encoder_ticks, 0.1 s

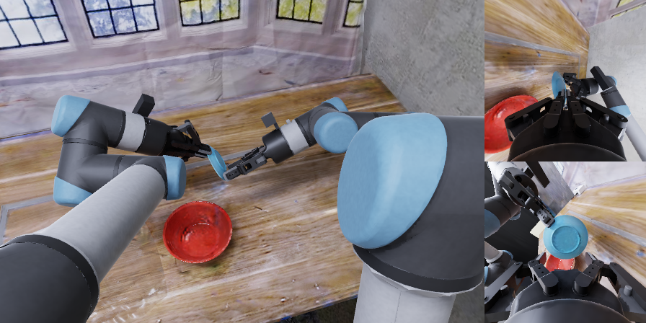R joints -198 -61 100 -94 -31 -83, 605 -86 140, 0 91 -42, 70 -30 -65, 85. L joints -200 -60 95 -150 -139 -31, 633 -32 205, 0 -81 -59, 1 -59 81, 4. Camera 110 30 793, 61 -18 -77, -29 -96 0
-209,1351,3181,978,1699,1103,85,-225,1369,3133,341,463,1692,4

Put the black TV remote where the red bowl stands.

-246,1327,3170,1007,1626,1067,85,-232,1356,3137,360,490,1698,0
